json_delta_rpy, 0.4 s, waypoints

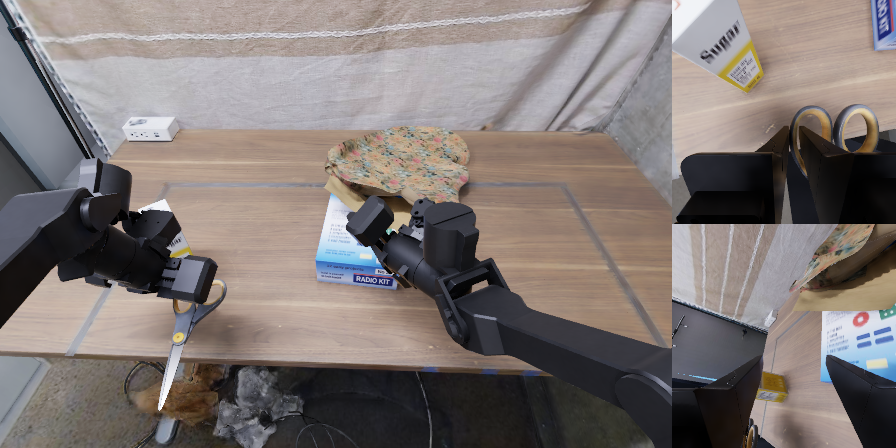R 446 -3 182, 76 60 -24, 11 -49 -86, 58. L 359 291 134, 31 -13 -94, -20 -98 7, 7. Camera 47 18 614, 69 4 -73, 3 -100 -2

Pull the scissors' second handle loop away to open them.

{"right": {"position": {"x": -64.1, "y": 93.1, "z": -35.0}, "rotation": {"roll": 25.0, "pitch": 6.2, "yaw": 14.7}, "grip": 0.60}, "left": {"position": {"x": 67.1, "y": -66.0, "z": 21.8}, "rotation": {"roll": 0.2, "pitch": 0.0, "yaw": -30.9}, "grip": 0.00}}
